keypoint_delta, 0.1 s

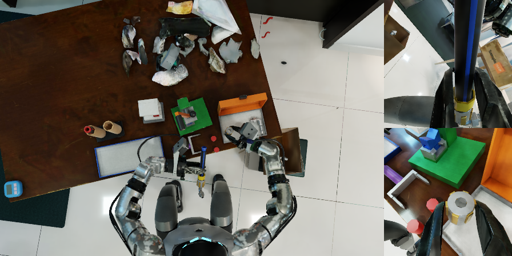R 141 1112 101, -77 42 47, 58 18 79, 30. L 40 1072 -35, 99 7 -8, 2 -84 -54, 17. Camera 1189, 0 99 10, 100 0 0

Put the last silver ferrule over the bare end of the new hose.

R510466508489486475471494466 L500500500500514510500485491
